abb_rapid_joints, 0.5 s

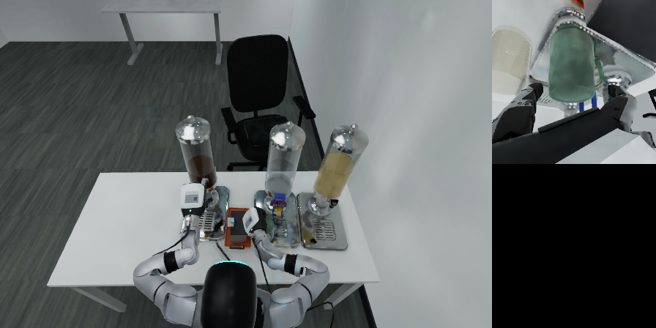R joints -46 -48 72 -24 -86 28 55, 362 -90 128, 32 -48 -81, 85 53 2, 89, tips 12 83 174, 11 193 177, -1 112 104, -22 117 102, -41 127 102. L joints -38 58 -49 -40 35 73 1, 419 133 296, 66 -36 -66, 74 15 66, 61, tips 13 97 166, 19 179 178, 17 112 102, 38 117 97, 57 126 94. Camera -128 -36 1108, 65 2 -76, 4 -100 0
T_ROB_R: MoveAbsJ [-46.2,-47.7,72.5,-23.7,-86.2,28.4,55.5], vmax, fine, tool0;
T_ROB_R: g_MoveTo 88.7;
T_ROB_R: Set_thumb [12.0,82.9,173.6];
T_ROB_R: Set_index [11.4,192.6,177.3];
T_ROB_R: Set_middle [-1.2,111.7,104.2];
T_ROB_R: Set_ring [-21.9,117.5,102.0];
T_ROB_R: Set_little [-41.0,127.2,101.9];
T_ROB_L: MoveAbsJ [-38.1,58.0,-49.5,-39.7,35.5,72.8,0.6], vmax, fine, tool0;
T_ROB_L: g_MoveTo 61.3;
T_ROB_L: Set_thumb [13.4,96.7,166.4];
T_ROB_L: Set_index [19.1,178.9,178.4];
T_ROB_L: Set_middle [17.0,111.8,101.8];
T_ROB_L: Set_ring [37.8,116.8,96.7];
T_ROB_L: Set_little [57.1,125.7,93.6];

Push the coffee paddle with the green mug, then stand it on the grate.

T_ROB_R: MoveAbsJ [-43.8,-48.1,72.8,-18.7,-84.6,28.8,49.3], vmax, fine, tool0;
T_ROB_R: g_MoveTo 95.9;
T_ROB_R: Set_thumb [12.0,83.5,173.6];
T_ROB_R: Set_index [11.3,192.0,177.4];
T_ROB_L: g_MoveTo 66.1;
T_ROB_L: Set_thumb [13.4,96.9,166.4];
T_ROB_L: Set_little [57.0,125.7,93.4];
